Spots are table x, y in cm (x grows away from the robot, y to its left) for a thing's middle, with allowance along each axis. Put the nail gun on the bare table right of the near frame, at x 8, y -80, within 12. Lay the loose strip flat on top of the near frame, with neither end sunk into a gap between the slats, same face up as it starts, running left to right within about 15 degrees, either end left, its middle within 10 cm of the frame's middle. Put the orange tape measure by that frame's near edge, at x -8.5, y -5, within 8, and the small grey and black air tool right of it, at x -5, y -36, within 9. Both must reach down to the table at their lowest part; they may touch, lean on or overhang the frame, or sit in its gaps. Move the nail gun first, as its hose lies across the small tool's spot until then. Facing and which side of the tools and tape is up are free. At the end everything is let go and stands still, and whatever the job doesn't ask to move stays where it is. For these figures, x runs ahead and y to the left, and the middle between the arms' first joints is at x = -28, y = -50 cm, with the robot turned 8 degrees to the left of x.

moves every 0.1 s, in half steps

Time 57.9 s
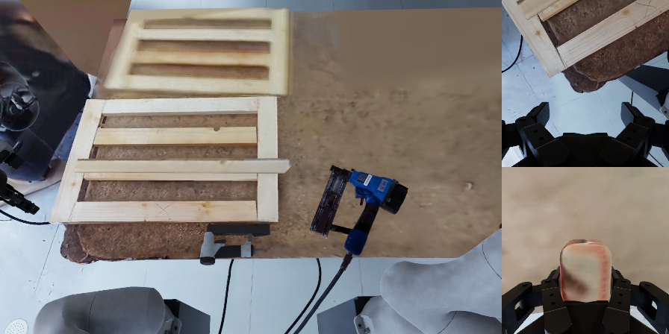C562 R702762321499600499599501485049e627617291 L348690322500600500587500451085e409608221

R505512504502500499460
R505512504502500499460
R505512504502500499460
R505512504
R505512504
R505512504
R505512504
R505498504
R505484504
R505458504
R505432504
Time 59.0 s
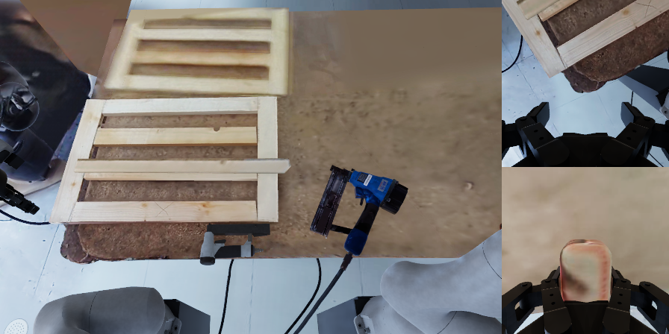C562 R702761321499600500599501485049e626616290 L348690322500600500587500451085e409608221

R494404514
R483384520
R453396549
R426418575
R403444591
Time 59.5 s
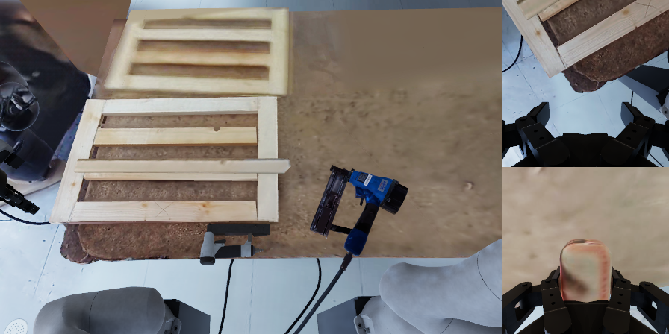C562 R698745329499600502599501486049e619610284 L348690322500600500587500451085e409608221

R393464598
R402474589
R416476578
R451478544
R477480517496504497490
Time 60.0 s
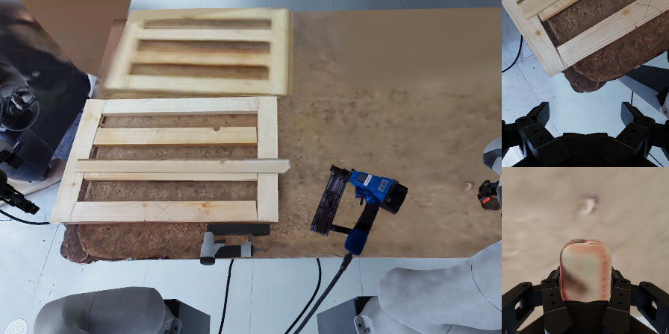C562 R681743346499600501599501487049e612608285 L348690322500600500587500451085e409608221

R496482497496504497490
R503484489496506497490
R503484489496504497490
R503484489496504497490
R502486490
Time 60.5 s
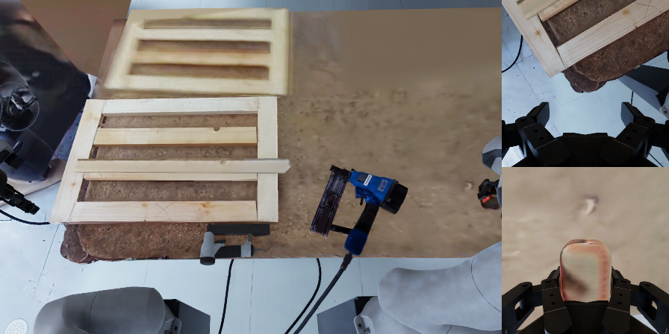C562 R681742345500600500599500486049e612607284 L348690322500600500587500451085e409608221

R501490493
R498494496
hold
hold
R499504503
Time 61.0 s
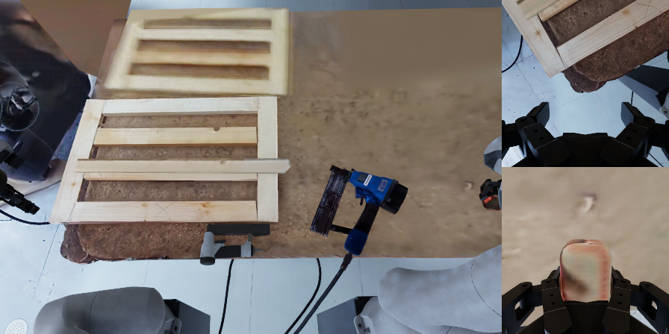C562 R681740344500600500599500485049e611607282 L348690322500600500587500451085e409608221

R502504504
R502504504
R502504504
R502504504
R502504504
R502504504
R502504504
R502504504
R504504503
R504504503
R504502503
R504502503
R504502503
R504500503
R504500503
R504500503
R504500503
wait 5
R479494516
R459488530
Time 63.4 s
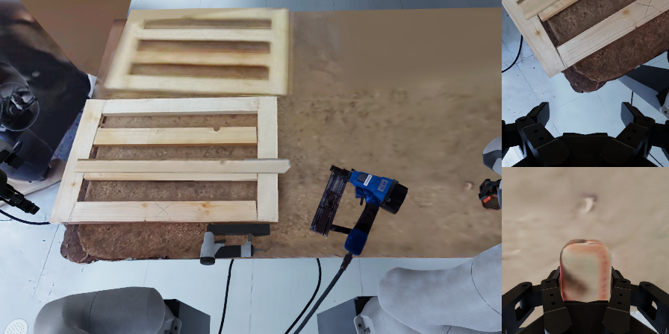C562 R681741345500600500599500485049e611607283 L348690322500600500587500451085e409608221

R420478558
R388468579
R358458592
R342450594
R336446588
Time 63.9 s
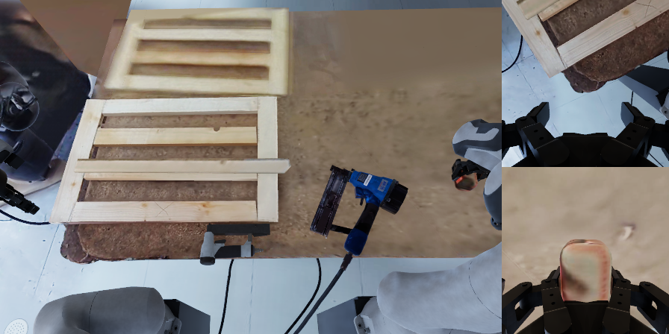C562 R660738363500600501599500485049e606606284 L348690322500600500587500451085e409608221

R339444580
R342448573
R345450570
R343454566
R341458563
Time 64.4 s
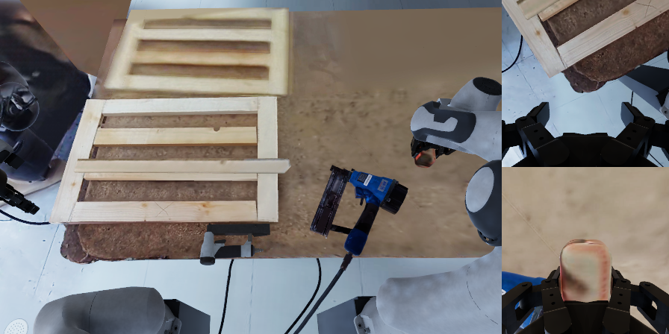C562 R629731380500600501599501485049e599605284 L348690322500600500587500451085e409608221

R336462554
R334466549
R332472541
R331476534
R331482530
